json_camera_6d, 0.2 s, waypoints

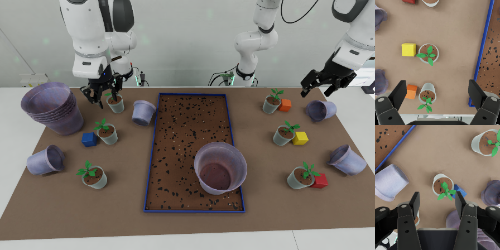R -293 -85 675, -12 62 77, -68 51 -52, 55. L 452 -105 656, -6 58 82, -100 3 -9, 88. Camera 802, 2 -58 -81
{"right": {"position": [-0.293, -0.085, 0.675], "rotation": [0.719, 0.591, -0.366, -0.684, 0.511, -0.520], "gripper": 0.055}, "left": {"position": [0.452, -0.105, 0.656], "rotation": [0.074, 0.818, -0.571, -0.996, 0.028, -0.088], "gripper": 0.088}}

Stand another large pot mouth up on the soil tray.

{"right": {"position": [-0.362, -0.115, 0.696], "rotation": [0.438, 0.751, -0.494, -0.890, 0.285, -0.355], "gripper": 0.054}, "left": {"position": [0.452, -0.105, 0.656], "rotation": [0.074, 0.818, -0.571, -0.996, 0.028, -0.088], "gripper": 0.088}}
